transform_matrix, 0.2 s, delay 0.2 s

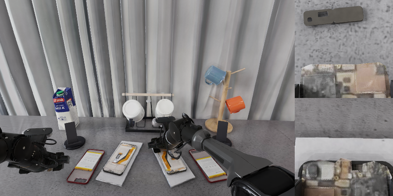R 571 -74 25, 60 17 -79, 28 -96 1, 66. L 432 313 56, 56 7 -82, 12 -99 0, 67. Camera 5 -8 476, 92 0 -39, 0 -100 0
right matrix: 0.752 0.281 0.596 0.571 0.225 -0.960 0.168 -0.074 0.619 0.008 -0.785 0.025; gripper: 0.066
left matrix: 0.816 0.120 0.565 0.432 0.096 -0.993 0.072 0.313 0.569 -0.004 -0.822 0.056; gripper: 0.067

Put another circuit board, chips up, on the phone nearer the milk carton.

right matrix: 0.754 0.272 0.598 0.571 0.218 -0.962 0.162 -0.075 0.619 0.008 -0.785 0.025; gripper: 0.082
left matrix: 0.823 0.006 0.569 0.448 0.003 -1.000 0.006 0.261 0.569 -0.003 -0.823 0.061; gripper: 0.061
